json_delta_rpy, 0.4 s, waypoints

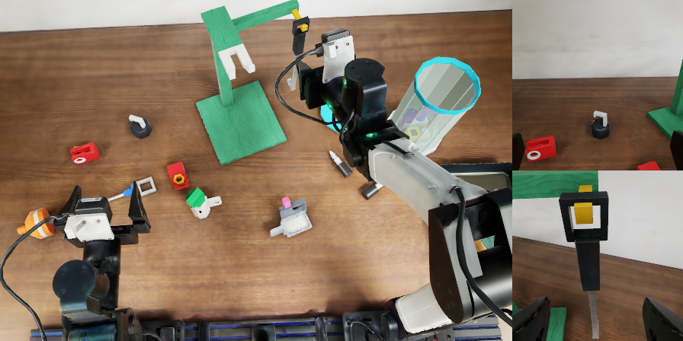R 482 -117 217, 91 30 -30, 31 -95 -1, 60. L 242 258 203, 100 4 -6, 4 -100 -2, 94. Camera -1 5 890, 36 0 -93, -4 -100 -1

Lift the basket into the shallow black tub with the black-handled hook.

{"right": {"position": {"x": 7.2, "y": 5.2, "z": 17.0}, "rotation": {"roll": -0.1, "pitch": -2.3, "yaw": 1.5}}, "left": {"position": {"x": 0.0, "y": 0.0, "z": 0.2}}}
